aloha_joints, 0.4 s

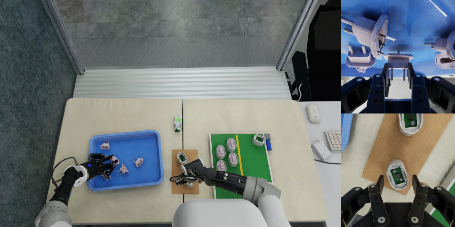R joints -49 -8 77 -82 33 46 77, 362 -23 54, 8 4 -100, 41 -91 0, 56. L joints -38 45 -68 -45 136 39 -10, 467 319 38, 55 -59 -58, 73 69 0, 31. Camera 4 50 1266, 50 0 -87, -2 -100 -1
[-0.658, 0.786, -1.182, -0.780, 2.373, 0.680, -0.172, 0.35, -0.857, -0.137, 1.351, -1.425, 0.575, 0.806, 1.339, 0.63]

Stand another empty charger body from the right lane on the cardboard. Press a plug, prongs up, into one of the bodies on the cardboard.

[-0.665, 0.827, -1.144, -1.174, 2.576, 0.542, 0.139, 0.19, -0.750, -0.565, 1.322, -1.951, 0.690, 0.751, 1.109, 0.64]
